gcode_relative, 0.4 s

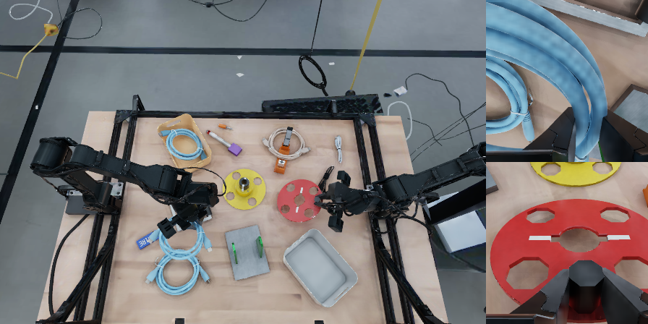R 3 -230 89, 21 72 -66, 96 -28 0, 18. L -82 143 97, -27 -21 -94, 62 -78 0, 14. Camera -301 6 1029, 42 0 -91, 1 -100 0

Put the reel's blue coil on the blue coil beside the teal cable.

T1 G91 G1 X0.0 Y0.0 Z0.0 A0.0 B0.0 C0.0 S4.7
T2 G91 G1 X-83.6 Y6.0 Z-36.3 A0.4 B0.1 C-7.8 S0.0
